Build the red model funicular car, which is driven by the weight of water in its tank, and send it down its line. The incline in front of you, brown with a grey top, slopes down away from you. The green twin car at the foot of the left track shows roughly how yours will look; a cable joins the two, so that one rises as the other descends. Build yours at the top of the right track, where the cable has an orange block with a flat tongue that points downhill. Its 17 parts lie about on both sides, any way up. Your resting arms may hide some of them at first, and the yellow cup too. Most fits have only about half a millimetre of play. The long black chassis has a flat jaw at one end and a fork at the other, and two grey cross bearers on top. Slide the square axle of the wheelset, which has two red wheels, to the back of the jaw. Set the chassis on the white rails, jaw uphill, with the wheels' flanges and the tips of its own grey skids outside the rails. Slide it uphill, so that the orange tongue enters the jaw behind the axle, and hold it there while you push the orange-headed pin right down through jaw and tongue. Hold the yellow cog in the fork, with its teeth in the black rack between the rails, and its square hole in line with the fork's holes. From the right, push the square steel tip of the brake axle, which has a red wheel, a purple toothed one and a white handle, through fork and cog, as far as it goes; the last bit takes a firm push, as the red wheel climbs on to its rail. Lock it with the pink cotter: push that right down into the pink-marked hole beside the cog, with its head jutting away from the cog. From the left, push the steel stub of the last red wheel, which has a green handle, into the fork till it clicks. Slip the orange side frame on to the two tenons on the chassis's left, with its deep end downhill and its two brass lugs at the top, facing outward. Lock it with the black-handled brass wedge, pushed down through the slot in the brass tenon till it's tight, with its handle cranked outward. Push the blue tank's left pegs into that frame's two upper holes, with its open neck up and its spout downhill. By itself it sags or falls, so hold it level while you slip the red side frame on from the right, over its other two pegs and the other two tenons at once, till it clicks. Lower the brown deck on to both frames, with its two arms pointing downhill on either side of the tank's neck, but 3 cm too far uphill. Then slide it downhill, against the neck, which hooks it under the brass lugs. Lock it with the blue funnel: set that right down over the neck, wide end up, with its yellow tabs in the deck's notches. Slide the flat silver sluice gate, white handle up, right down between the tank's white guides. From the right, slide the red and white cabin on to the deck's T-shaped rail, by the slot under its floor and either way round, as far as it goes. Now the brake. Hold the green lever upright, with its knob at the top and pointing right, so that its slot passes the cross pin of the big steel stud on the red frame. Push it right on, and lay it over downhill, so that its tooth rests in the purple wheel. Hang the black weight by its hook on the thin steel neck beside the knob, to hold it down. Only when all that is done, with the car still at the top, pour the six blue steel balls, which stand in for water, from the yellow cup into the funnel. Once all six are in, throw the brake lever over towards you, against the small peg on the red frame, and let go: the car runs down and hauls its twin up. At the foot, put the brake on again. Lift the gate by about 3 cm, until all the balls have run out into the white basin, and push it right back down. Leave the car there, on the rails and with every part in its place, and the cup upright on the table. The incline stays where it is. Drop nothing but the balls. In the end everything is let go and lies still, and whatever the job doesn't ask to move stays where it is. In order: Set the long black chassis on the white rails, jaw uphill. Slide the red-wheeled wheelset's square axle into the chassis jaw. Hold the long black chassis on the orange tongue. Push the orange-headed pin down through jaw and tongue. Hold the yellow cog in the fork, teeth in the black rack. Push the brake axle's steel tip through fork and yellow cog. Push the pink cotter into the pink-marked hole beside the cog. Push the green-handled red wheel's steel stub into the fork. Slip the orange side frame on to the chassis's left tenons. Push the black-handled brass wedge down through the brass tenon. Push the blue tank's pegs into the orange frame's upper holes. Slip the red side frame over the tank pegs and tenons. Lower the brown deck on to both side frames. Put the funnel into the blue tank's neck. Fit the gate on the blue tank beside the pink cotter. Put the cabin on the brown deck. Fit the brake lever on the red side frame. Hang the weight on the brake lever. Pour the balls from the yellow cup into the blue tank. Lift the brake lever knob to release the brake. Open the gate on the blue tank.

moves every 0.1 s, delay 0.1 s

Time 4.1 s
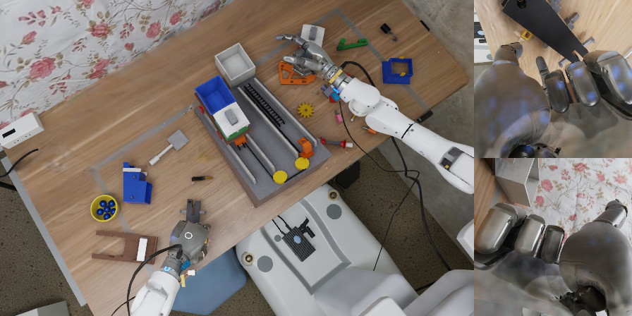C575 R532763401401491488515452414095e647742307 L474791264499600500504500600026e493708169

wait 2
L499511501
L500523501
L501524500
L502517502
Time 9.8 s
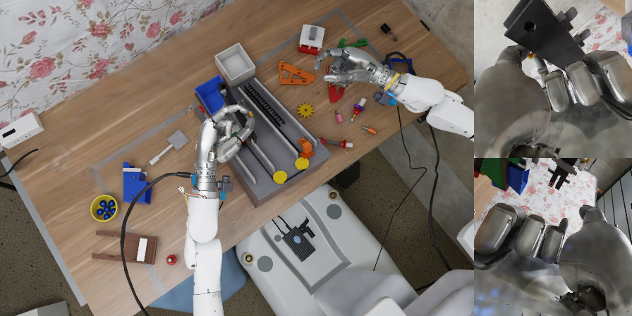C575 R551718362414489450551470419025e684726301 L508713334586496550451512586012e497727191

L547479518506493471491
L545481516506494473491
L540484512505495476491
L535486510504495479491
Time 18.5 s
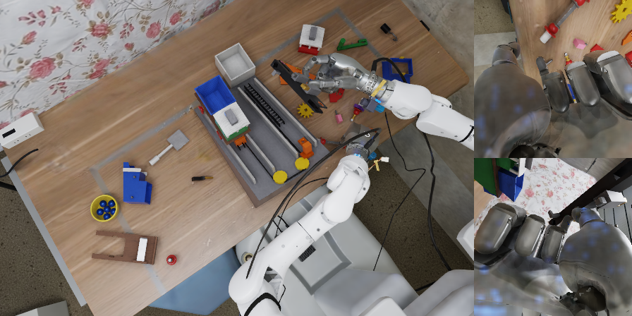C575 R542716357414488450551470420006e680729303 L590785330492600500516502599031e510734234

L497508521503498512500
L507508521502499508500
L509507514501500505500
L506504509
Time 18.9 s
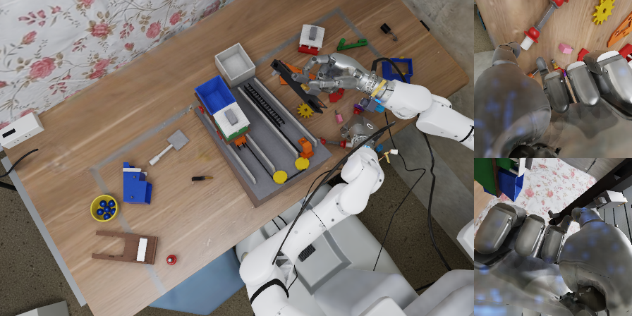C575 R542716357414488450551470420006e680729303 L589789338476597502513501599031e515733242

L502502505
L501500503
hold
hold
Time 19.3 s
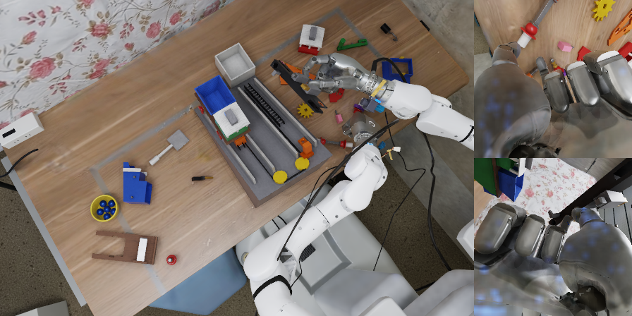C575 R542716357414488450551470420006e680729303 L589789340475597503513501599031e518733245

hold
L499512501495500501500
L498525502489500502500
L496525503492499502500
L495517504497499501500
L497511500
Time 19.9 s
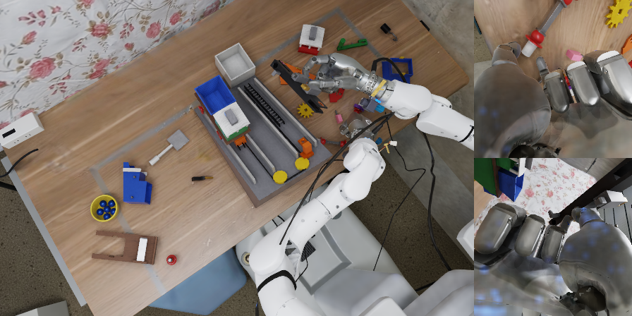C575 R542716357414488450551470420006e680729303 L589797340473596493513511599031e520732248

L499508498
L500507499
L499507499
L500505499500500500491
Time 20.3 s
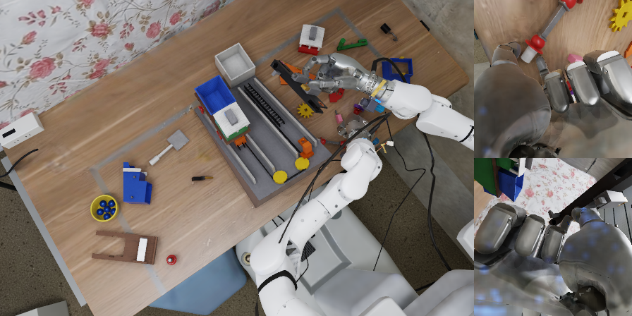C575 R542716357414488450551470420006e680729303 L588801340473596493513511599031e521733248

L502503499500500500491
L503502499500500500485
L503502500500500500489
L502501500500500500484
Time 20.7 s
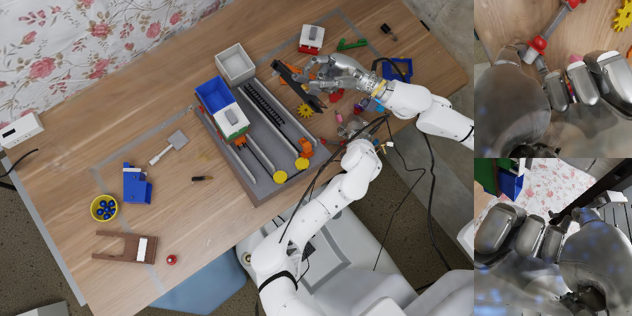C575 R542716357414488450551470420006e680729303 L589801340473596493513511599015e521733248

L501501499500500500489
L501501499500500500491
L501501499500500500491
L501501499500500500491
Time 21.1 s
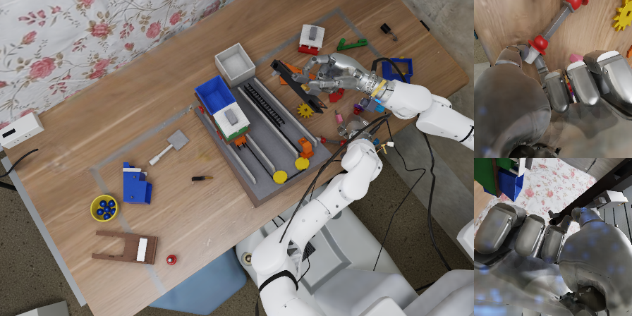C575 R542716357414488450551470420006e680729303 L589801341473596493513511599011e521733248

L500493499
L500484499
L500472501
L499463504
L499474504
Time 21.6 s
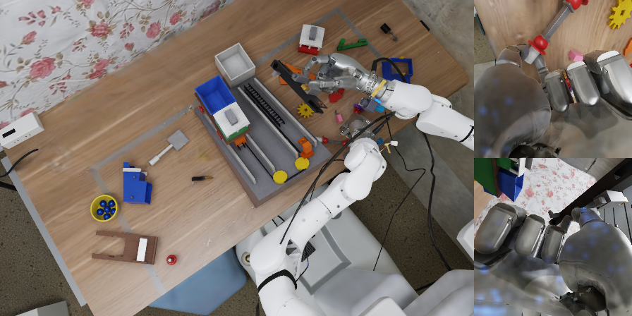C575 R542716357414488450551470420006e680729303 L589793339473596492513512598011e520732248

L499488504
L498498501
L498498501
L498498501
L499498501
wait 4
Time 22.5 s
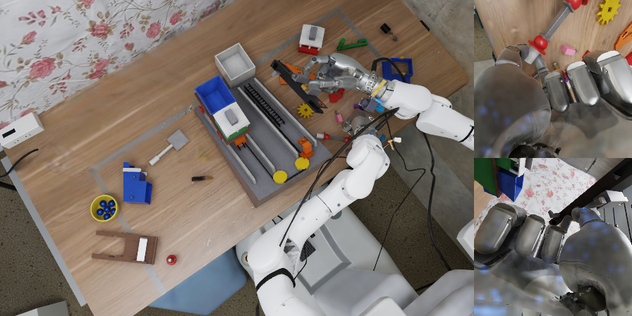C575 R542716357414488450551470420006e680729303 L589790340473596493513511599011e519731249

hold
R499504501500499497497
R498509502499498495497
R494518505498495489497
R492526508497493484497
R490533511496491480497 L500495500
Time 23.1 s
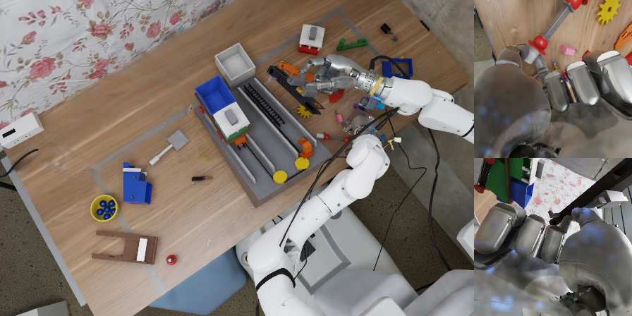C575 R540724358417499445551459424006e680725308 L589790340473596493513511599011e519730249

R489535512495490478497 L500489500
R489531513496492480497 L500475501
R490525512497493483497 L500464501
R492519509498494486497 L501449503
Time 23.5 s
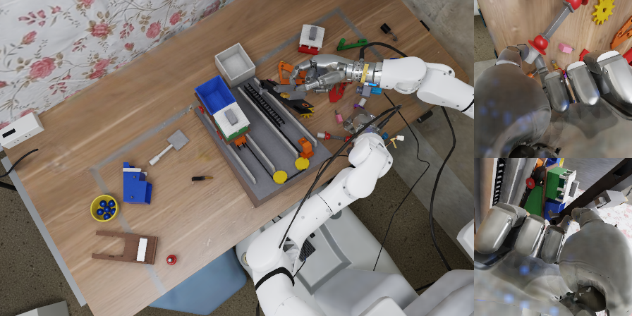C575 R536737361425515435546441433006e676718319 L589784339473596492513512598011e518729251

R493516508499495489497 L501440503
R495509507499497493497 L499433505504500500491
R497506505499498496497 L495432505506499501491e486470522
R498502502 L487435505512498504491e480468517
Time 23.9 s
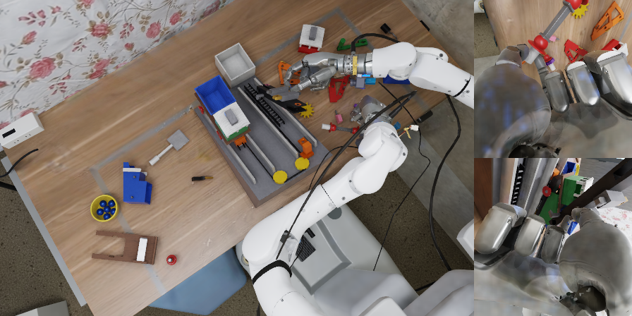C575 R534744364432523430541433438006e670716325 L588759339473596493511510599011e514722256

L477437507518497508491
L470446504522495510491
L467452503524495511491
L467466501523495511491e475488490
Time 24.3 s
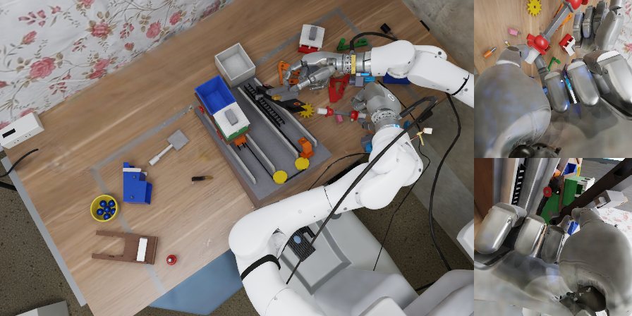C575 R534744364433524430541433438006e669715326 L576735343460590519504481598011e506714258

L465474502524495511491e479497484
L466486501523495511491
L468495500520495510491
L471503499518495509491
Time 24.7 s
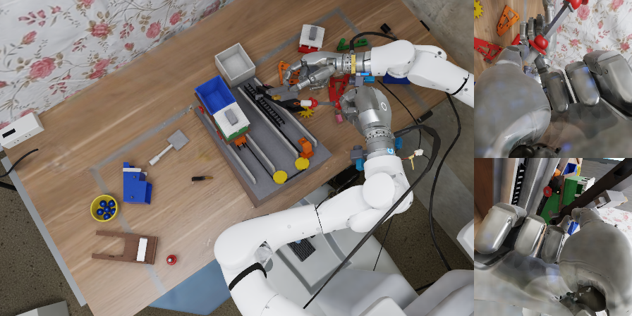C575 R534744364433524430541433438006e669715326 L563725345447573542502451587011e500714252

L472504500517495509491e499530463
L476512500513496507491e504533462
L479519499510496505491
L485524499507497503491
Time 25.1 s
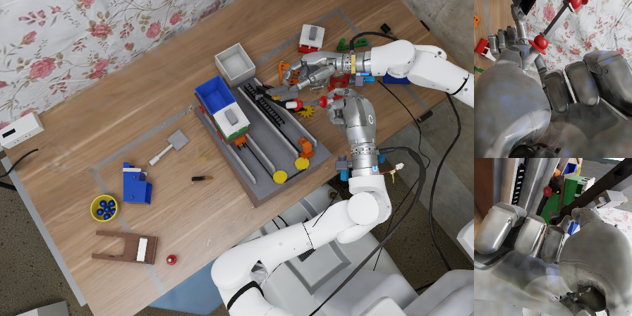C575 R534744364433524430541433438006e669715326 L553724345437554555504431572011e499723240

L492528500503498502491
L496523499e509516484
L498515499501499501491e508514486
L498508499
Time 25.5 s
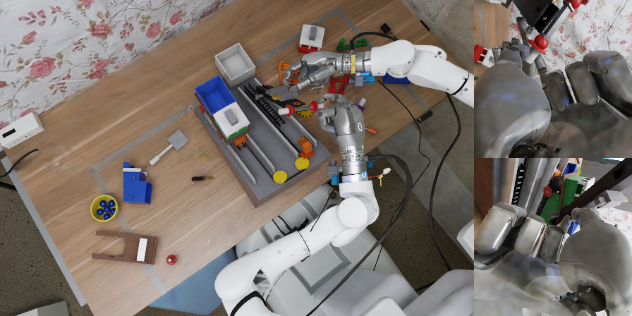C575 R534744364433524430541433438006e669715326 L550731346434549557504427568011e501728234

L499506500
hold
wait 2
L502501502501497503491
L503502504501494505491
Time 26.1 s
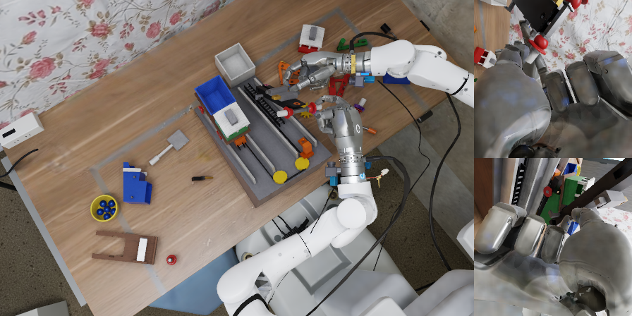C575 R534744364433524430541433438006e669715326 L549732345433548556504426568011e502730232

L504504503500496503491
L503503502e508507498
Le504504496
hold
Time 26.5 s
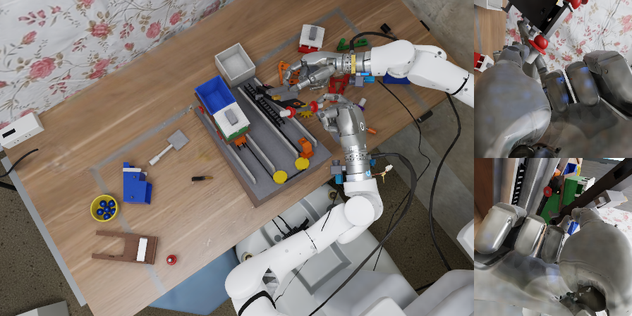C575 R534744364433524430541433438006e669715326 L550733346429545553504426567011e506733234

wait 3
L499501501
L498503502
L497504503
L496504504e503505493
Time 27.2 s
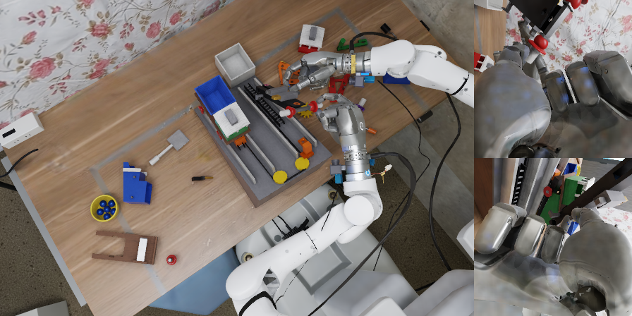C575 R534744364433524430541433438006e669715326 L550734347429545554504426567011e507733233

L496504504e504506492
L495506502
L494508504
L492510506
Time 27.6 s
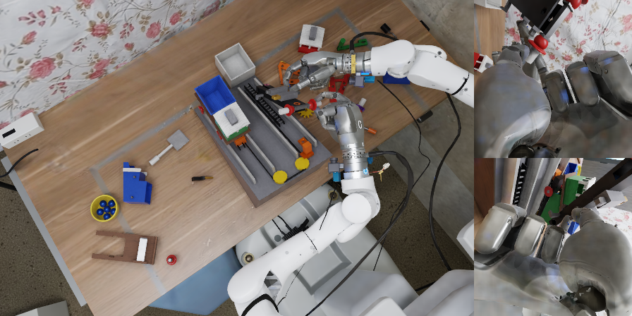C575 R534744365432524430541433438006e669715326 L549734348429544554504425566011e508734232

R500498498 L491511506
R500498498 L491511505
R499498498 L491510504
R500498498 L491511505
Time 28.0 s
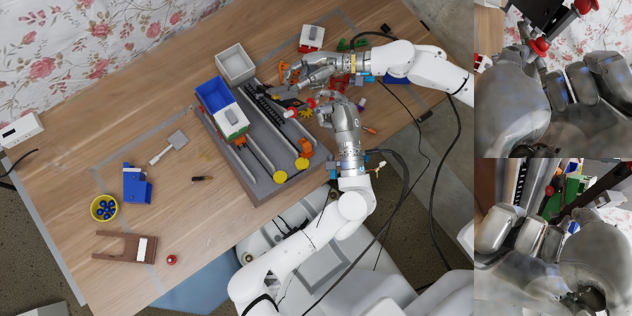C575 R534744365432524431540433437006e669715326 L548735350429544555504425566011e508734232

R500498498 L490511505
R500498498 L490511505
R500498498 L491509503
L493506501
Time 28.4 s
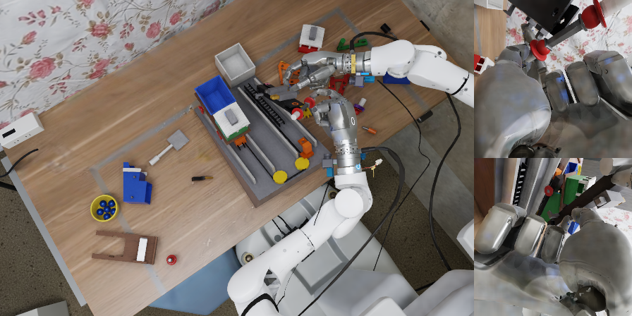C575 R534744364432524430541433438006e669715326 L547738352429545555504425566011e508734232

L495503501
L495503501
L495503500
L496502500
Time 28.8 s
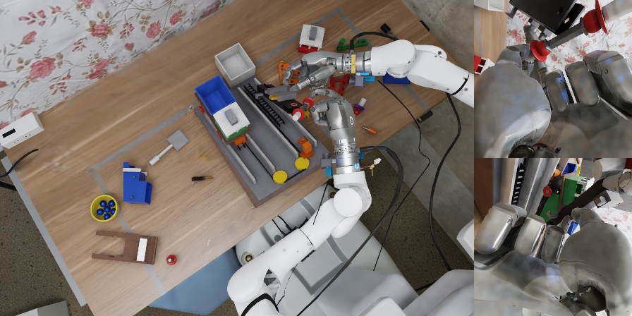C575 R534743364433523430541433438006e669715326 L546739352429545554504426567011e508734232

L497502500
hold
hold
hold
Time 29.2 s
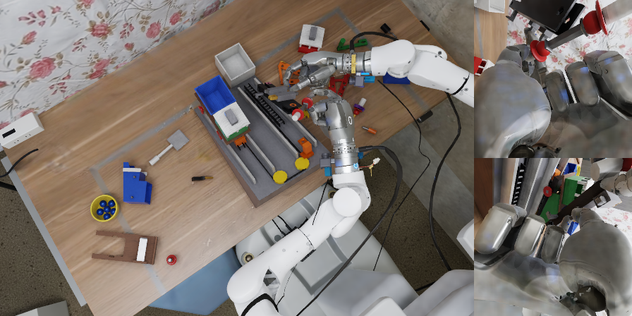C575 R534744364433524430541433438006e669715326 L546739352429545554504426567011e507734232

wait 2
L501498498500505494491
L502496496499510487491
L503490494499513485491
R500500502 L504488494499514486491
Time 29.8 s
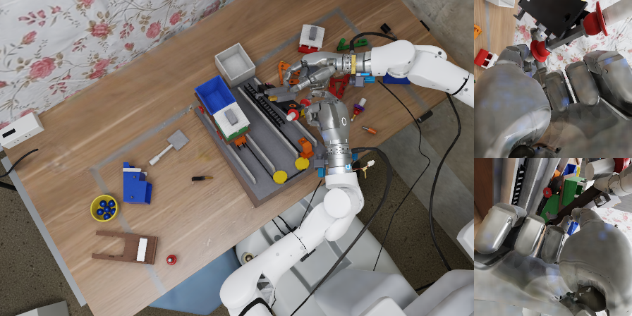C575 R534744364433523430541433438006e669715326 L545740352440555558500428569011e502732229

L503488494499513486491
L502488494499512486491
L502488494500512486491
L501489494500513486491
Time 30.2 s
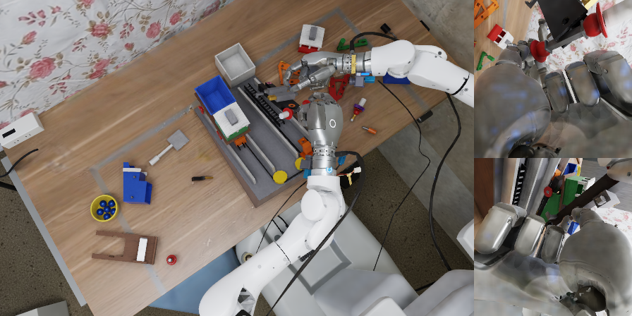C575 R534744364432524430541433438006e669715326 L547738349468569565497431572011e491723221

L500490494499513486491
L499490494499512486491
L499492497500507492491
L498495499
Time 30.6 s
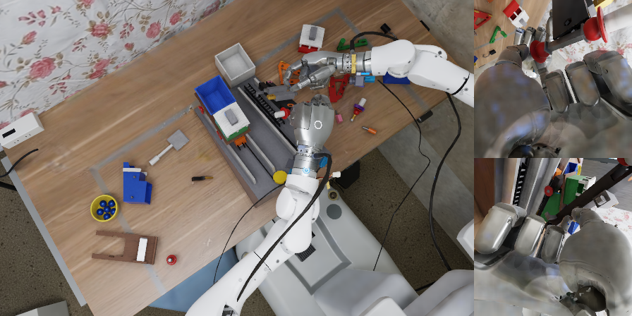C575 R534744365432524430541433438006e669715326 L547736348490574566496433574011e485717214

L502496500
L502497500
L502497500
L503497500
L503497500
L502498500
L502498500
L502498500
L502499499
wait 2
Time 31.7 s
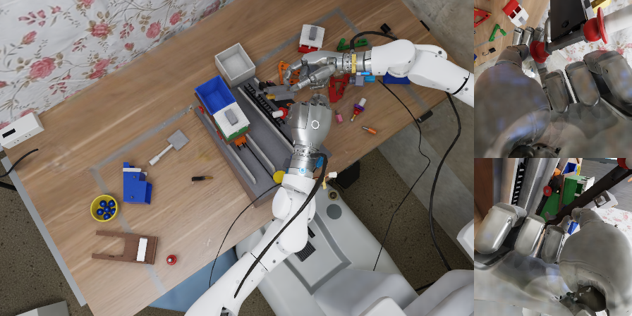C575 R534743364432524430541433438006e669715326 L547736348491574567496433574011e484716214

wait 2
L499502503
L497505505
L495507507
L493508508
L493507508
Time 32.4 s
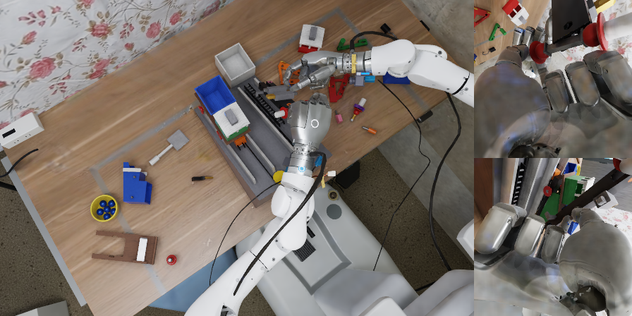C575 R534744365432524430541433438006e669715326 L547737349492574567496432574011e484716214

L492507507
R499498497 L492507506
R498498495 L491507507
R498497494 L490509507
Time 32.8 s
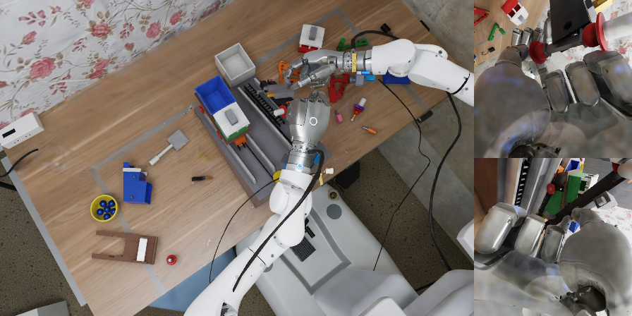C575 R535745366432525431539433437006e669715326 L547738351493573568497432573011e485716215

R497496493 L490509506
R497495491 L490508504
R497495491 L490507503498497501491
R496494490499497501497 L490507503498497501491
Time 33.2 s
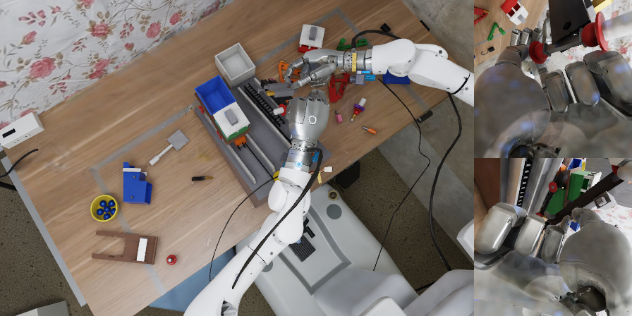C575 R535745367431526432538433436006e669715326 L546738352493573568497431573011e485717216

R496494490499497501497 L491507502
R497494490499497502497 L492507502
R497494490499498502497 L492507502
R497494490499498502497 L492507502
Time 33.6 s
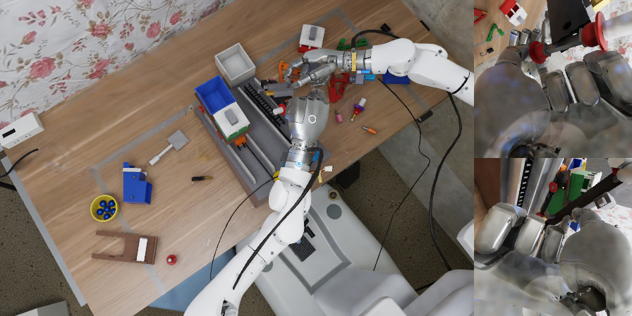C575 R535745367431526432538433436006e669715326 L546738352492573568497431573011e485717216

R497494490499497502497 L492507502
R496494490499497502497 L492507501
R496494490499497502497 L492507501
R496494490499497502497 L492507501
R496494490499497502497 L492507501
R496493490499498502497 L492507501
R496493490499498502497 L494505501499499500491
R496493489498498502497 L496504501
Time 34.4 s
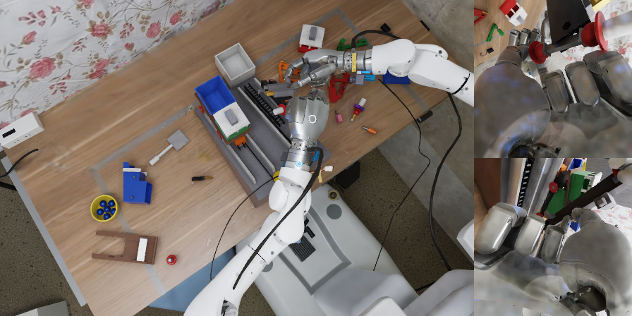C575 R535745367431526432538433436006e669715326 L546738352492573568497431573011e485717216

R497495492 L498502500
R498497495500498501497 L500501500499500500491
R499499498500499500497 L496501499501502501491
R500500501 L492501498502504501491
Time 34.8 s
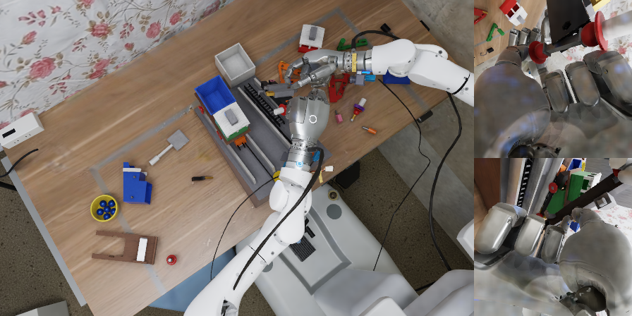C575 R535745367431526432538433436006e669715326 L547738352493572569498431572011e484716216

L489500498501505500491
L486500499501505500491
L487500500501508495491
L491501501500512489491
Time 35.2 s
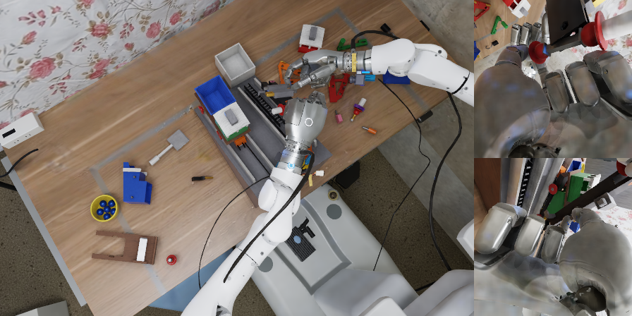C575 R535746367432526431539433437006e669715326 L547737350505570571504429570011e482713214

L489504505499507493491
R498497498 L486508508499501498491
R498496497 L491508505
R498495495 L494507503
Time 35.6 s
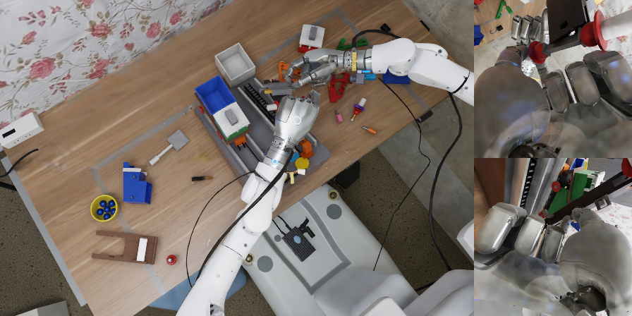C575 R536747368431527432537433436006e669715326 L545737352515569571504428569011e481711214

R497495495 L496506502
R497495495 L497505501
R497495494 L497505501
R497495494 L497505501
R497494494 L497505501
R497494494 L497505501
R497495494 L497505501
R497495494 L497505501
R497495494 L497505501
R497495494 L497505501
R497495494 L497505501
R498496496500499501497 L497504501499498502491
R498497497 L497504501499496505491
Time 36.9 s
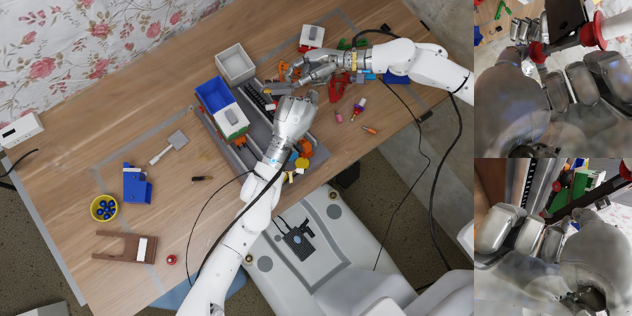C575 R536747368431527432537433436006e669715326 L544737352514569571504428569011e481711214

R499499498 L498502501500495506491
R500501500500500500497 L499501500500496505491
R501502501 L497502499500497503491
R501502501 L494501499
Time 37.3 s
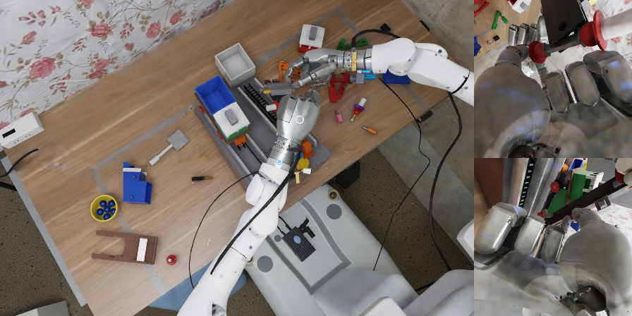C575 R535746368432526432538433436006e669715326 L544737352505570572506428569011e482711214

R501502502 L494501499
R501503502 L492501499
R501503503 L490500500
R501502503 L491500500
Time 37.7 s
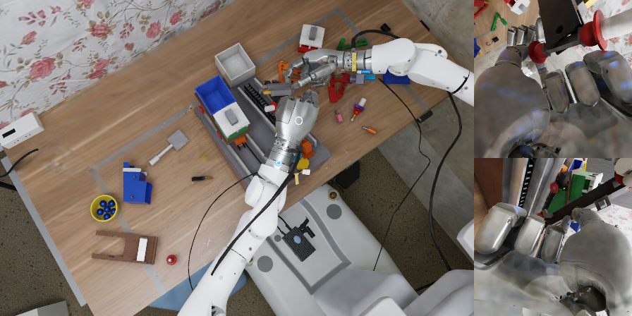C575 R535746367432526432538433436006e669715326 L542737352505569572506428569011e481711213

R501502503 L493500501
R501502502 L495501501
R501501502 L495501501
L495501501
L495501501
L496501501
L496501501
L496500501
L496500501
L497500501
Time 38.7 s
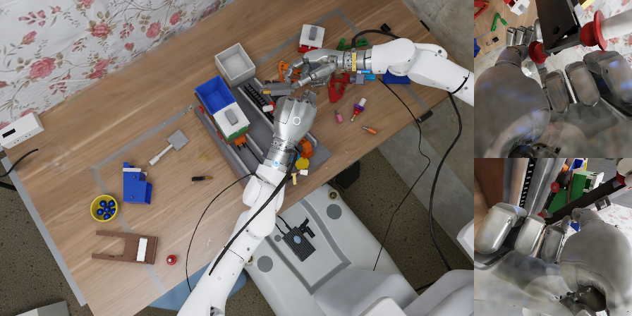C575 R535746368432526432538433436006e669715326 L541737352505569572506428569011e481711213

L498501500
L498501500
L498501500
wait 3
L500499499499505495492
L501497498498510490492
L500496498499511488492
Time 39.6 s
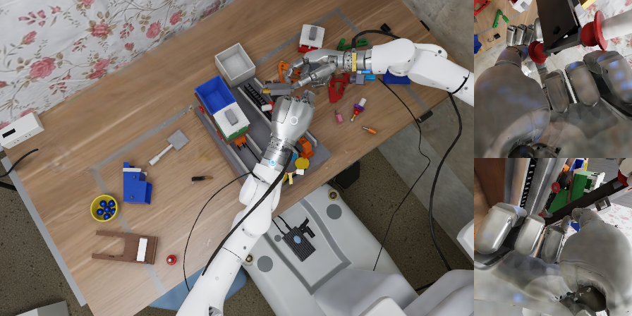C575 R535747368432526432537433436006e669715326 L541737351515570570505429570011e480710213

L499497499500511488492
L499500501500509491492
L499502503500506494492
L499504504500503497492
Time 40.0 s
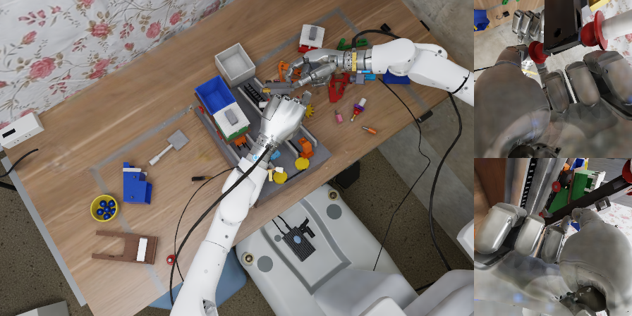C575 R535747368431527432537433436006e669715326 L541736351532567567504428569011e480708216

L499506504
L500505503
R499499498 L500505501
R499498497 L500504500
